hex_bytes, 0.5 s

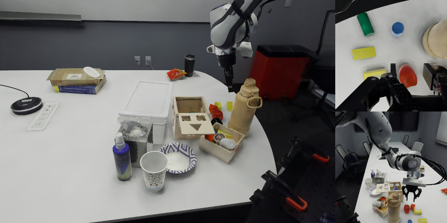R 305 418 825, 31 95 -6, -26 2 -97, 45. Camera 592, 2 56 83, 100 -3 0

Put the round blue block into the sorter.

9A26FCBD3691799CBD7EB
